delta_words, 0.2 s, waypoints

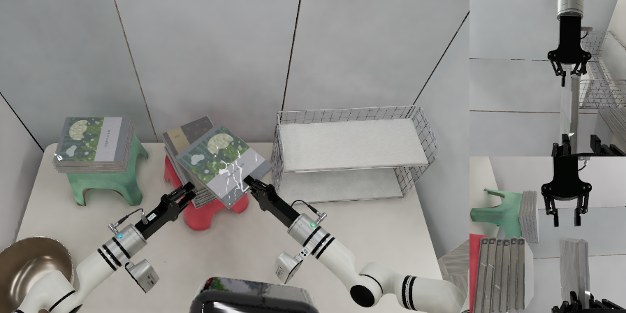R 37 757 420, -71 0 71, 0 -100 0, 12. L -102 758 395, 71 0 71, 0 100 0, 34. Camera 1048, 0 84 54, 100 0 0

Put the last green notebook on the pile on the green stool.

R tipaway 0 close 12 L right 10 up 1 away 11 tipaway 0 open 1
